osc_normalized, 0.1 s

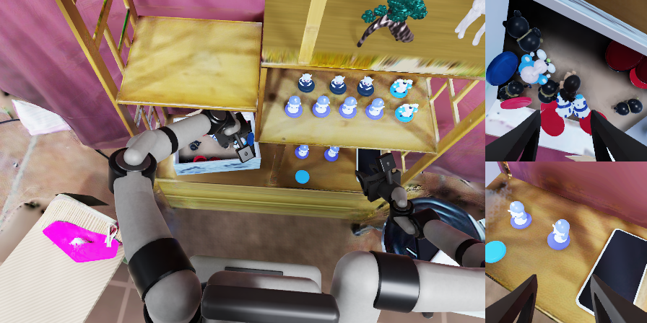R 417 -307 122, 74 41 -53, 49 -87 0, 47. L 514 104 94, 17 7 -98, -54 84 -3, 43. Camera -28 40 1135, 41 1 -91, 6 -100 1

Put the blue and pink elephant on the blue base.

[0.000, 0.000, 0.000, 0.000, 0.000, 0.000, -0.04, 0.004, -0.001, -0.002, -0.025, 0.026, 0.108, 0.02]
